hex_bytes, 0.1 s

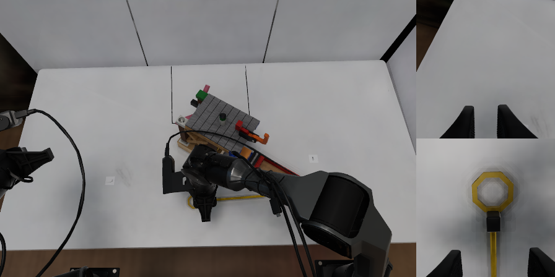R -27 781 209, 0 100 0, -7 0 100, 45. L -381 548 226, -22 72 65, 95 0 32, 15. Camera 861, -2 90 43, 100 2 0

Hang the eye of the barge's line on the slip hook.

8027FD8048008008008AC800800800800800800D8D
